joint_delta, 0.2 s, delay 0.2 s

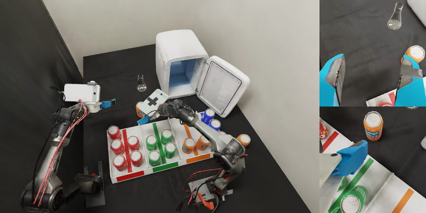R joints 26 97 -89 7 48 129, 334 56 170, 39 47 -79, 76 -65 -1, 88. L joints 66 65 -69 1 51 137, 378 266 276, 74 -7 -67, -11 -99 -2, 74. Camera -131 -11 971, 56 -2 -83, -1 -100 2

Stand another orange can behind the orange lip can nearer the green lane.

R469583415481500522501 L502496505490493509501
